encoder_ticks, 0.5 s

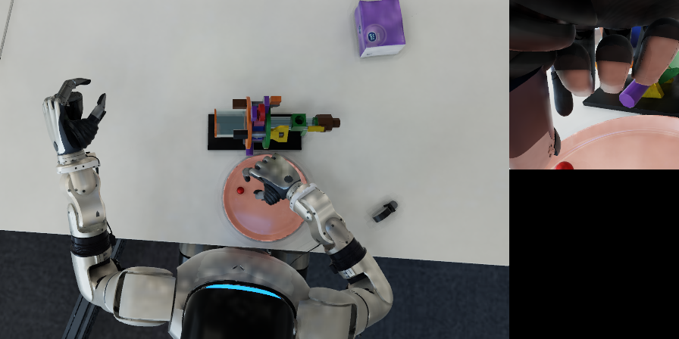R joints -3 -38 37 -26 -39 3 29, 198 3 65, -28 42 -86, -76 -65 -6, 23, tips -12 -80 124, -13 -115 123, -1 -82 78, 13 -84 74, 29 -88 66. L joints 11 38 27 -25 -2 16 2, 305 279 266, 80 -60 3, 49 67 56, 25, tips 21 71 133, 19 108 131, 20 80 83, 32 82 74, 44 86 63. Camera 132 -11 899, 12 2 -99, 13 -99 0
2015,1620,2466,1757,1606,2087,2376,23,-12,-80,124,-13,-115,123,-1,-82,78,13,-84,74,29,-88,66,2177,2481,2353,1760,2028,2225,2074,25,21,71,133,19,108,131,20,80,83,32,82,74,44,86,63

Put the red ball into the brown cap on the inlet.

1964,1662,2524,1871,1595,2035,2363,28,-11,-80,124,-12,-114,123,-1,-82,78,13,-84,73,29,-88,66,2177,2481,2353,1760,2028,2225,2074,26,21,72,133,19,108,131,20,80,82,32,82,74,44,86,63
